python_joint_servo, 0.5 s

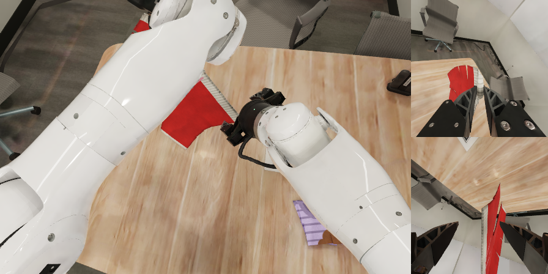R joints 76 -66 -63 -108 -58 -23 -15, 488 -45 452, 58 41 -70, -76 59 -29, 82. L joints -71 -97 63 -58 134 -16 76, 535 127 632, 64 44 -63, 77 -37 52, 11. Camera 90 -53 1054, 45 10 -89, 21 -98 0
right.servo_j([1.319, -1.148, -1.107, -1.876, -1.018, -0.400, -0.256])
right.gripper.move(0.082)
left.servo_j([-1.240, -1.694, 1.091, -1.018, 2.340, -0.271, 1.333])
left.gripper.move(0.011)

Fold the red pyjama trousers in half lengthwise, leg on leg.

right.servo_j([1.289, -1.162, -1.101, -1.860, -1.013, -0.383, -0.244])
left.gripper.move(0.000)
